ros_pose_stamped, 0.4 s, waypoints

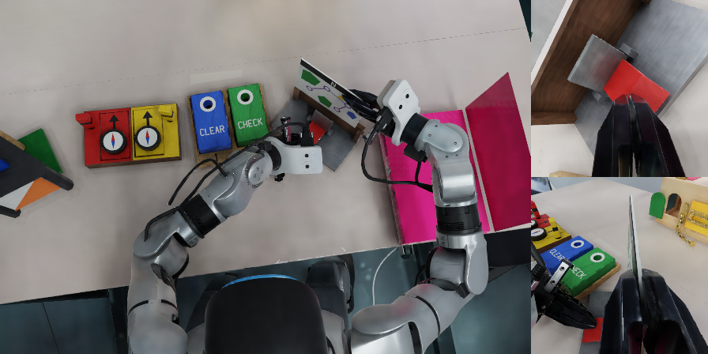R 374 -163 164, 65 72 -25, 74 -67 -1, 3. L 351 -104 32, 44 -68 -58, -80 -2 -59, 0. Camera 81 0 921, 22 -2 -97, -10 -100 0
right_pose: {position: {x: 0.3741, y: -0.1633, z: 0.1643}, orientation: {x: -0.724, y: -0.317, z: -0.559, w: 0.252}}
right_gripper: {position: 0.0030}
left_pose: {position: {x: 0.3515, y: -0.1043, z: 0.0324}, orientation: {x: 0.549, y: -0.701, z: 0.454, w: 0.039}}
left_gripper: {position: 0.0000}

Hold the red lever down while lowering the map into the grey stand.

right_pose: {position: {x: 0.3729, y: -0.1665, z: 0.1518}, orientation: {x: -0.733, y: -0.311, z: -0.553, w: 0.246}}
right_gripper: {position: 0.0000}
left_pose: {position: {x: 0.3419, y: -0.1015, z: 0.0157}, orientation: {x: 0.558, y: -0.710, z: 0.428, w: 0.049}}
